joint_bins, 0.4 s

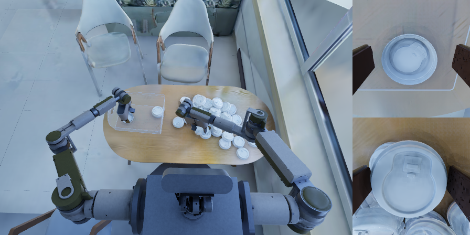R joints -26 104 -42 -114 -95 83, 481 -93 49, -13 -30 -95, 40 86 -33, 79. L joints 20 54 -73 -78 74 56, 562 383 67, 0 0 -100, -100 7 0, 84. Camera -18 35 1268, 43 2 -90, 3 -100 -1

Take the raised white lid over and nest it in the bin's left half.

128 128 128 128 128 128 116 101 126 63 118 158 70 255
